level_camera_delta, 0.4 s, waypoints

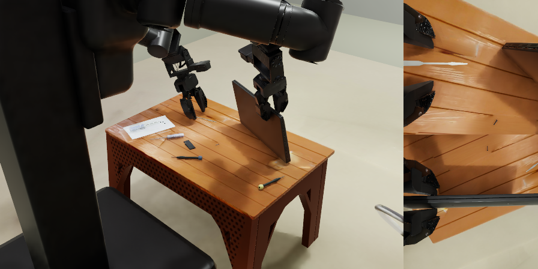R 222 632 1136, 19 93 31, 87 -31 39, 25. L -13 784 1403, 36 91 -20, -47 0 -88, 60. Camera 800, 0 53 85, 100 0 0

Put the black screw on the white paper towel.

R500500500500500500493 L507466464501477502501
